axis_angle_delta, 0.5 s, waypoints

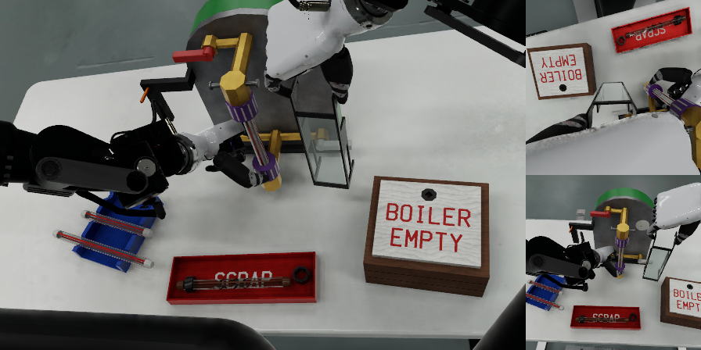R 404 -121 272, -11 2 -99, 19 98 0, 52, tips -42 116 190, -42 183 204, -49 122 152, -69 128 142, -89 134 133. L 440 -13 78, 6 -69 -72, 99 14 -5, 36, tips 37 93 198, 40 163 210, 44 111 154, 66 116 149, 87 119 142. Camera 6 -209 714, 53 25 -81, 13 -97 -22

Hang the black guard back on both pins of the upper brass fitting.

right position: -1.9 1.4 0.4; rotation: 0.09 -0.09 0.99 3.1; gripper: 3.6; thumb: 0.0 -0.1 0.0; index: 0.0 0.1 0.0; middle: 0.0 0.0 0.0
left position: 0.0 0.1 0.0; rotation: 0.00 -0.01 -1.00 8.0; gripper: 2.1
